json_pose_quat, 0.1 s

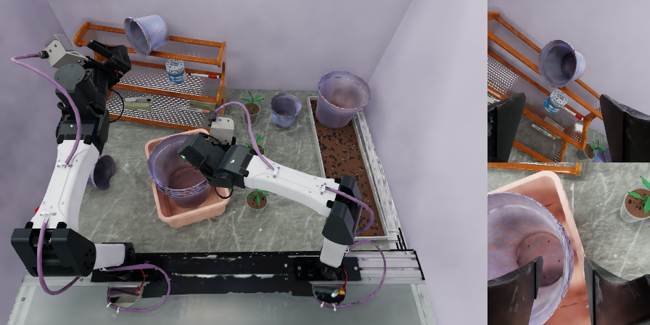R 273 51 218, 80 10 -59, 2 -99 -15, 49. L 442 308 424, 99 13 9, 5 -80 60, 88. Camera -179 -3 950, 51 -4 -86, -1 -100 4
{"right": {"position": [0.273, 0.051, 0.218], "rotation": [0.070, -0.891, 0.025, -0.449], "gripper": 0.049}, "left": {"position": [0.442, 0.308, 0.424], "rotation": [0.186, 0.623, 0.255, 0.715], "gripper": 0.088}}

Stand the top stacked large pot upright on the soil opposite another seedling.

{"right": {"gripper": 0.026}}
